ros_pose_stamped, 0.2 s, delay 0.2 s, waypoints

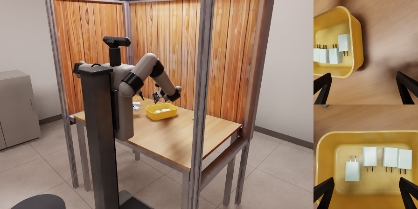R 510 121 128, 19 48 -86, 93 -37 0, 89. L 395 247 117, 23 -56 -80, -80 37 -48, 89. Camera -803 -944 719, 72 60 -34, 64 -77 0
right_pose: {position: {x: 0.5102, y: 0.1206, z: 0.1277}, orientation: {x: -0.797, y: -0.542, z: -0.220, w: 0.150}}
right_gripper: {position: 0.0886}
left_pose: {position: {x: 0.3947, y: 0.2472, z: 0.1167}, orientation: {x: 0.466, y: -0.826, z: 0.315, w: 0.041}}
left_gripper: {position: 0.0889}

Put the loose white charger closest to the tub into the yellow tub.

finished: true
